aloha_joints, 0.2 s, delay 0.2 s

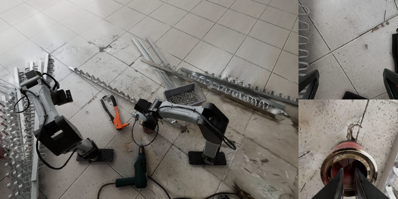R joints 62 105 74 -51 -1 -8, 167 11 61, 5 13 -99, 94 -34 0, 20. L joints 39 81 78 -74 3 13, 225 480 192, 21 10 -97, 43 -90 0, 97. Camera -154 0 911, 50 2 -87, 3 -100 0
[0.677, 1.412, 1.370, -1.295, 0.056, 0.229, 0.99, 1.077, 1.825, 1.288, -0.894, -0.020, -0.143, 0.20]

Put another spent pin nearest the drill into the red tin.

[0.677, 1.412, 1.370, -1.295, 0.056, 0.229, 1.00, 1.176, 1.702, 1.273, -0.989, 0.012, 0.085, 0.21]
